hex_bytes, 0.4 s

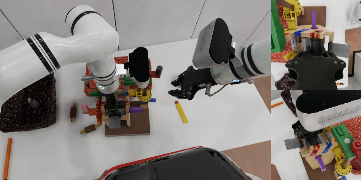R 111 452 235, -51 85 17, 31 0 95, 25. L -65 553 227, 2 100 1, 3 1 -100, 26. Camera 792, 0 89 45, 100 0 0

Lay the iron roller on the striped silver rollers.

8008008008008008009148088128097E88087EF56E
